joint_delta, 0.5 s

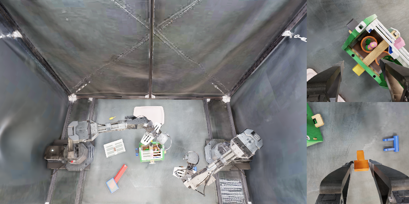R joints 35 -1 25 -19 78 145, -106 -195 124, 37 1 -93, -25 -96 -11, 25. L joints 14 21 -8 -19 65 55, 57 -31 147, -25 -29 -93, -80 60 3, 61. Camera -208 8 1243, 44 -2 -90, 0 -100 3

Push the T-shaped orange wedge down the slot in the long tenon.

R368416552600406514475 L501491495492492507501
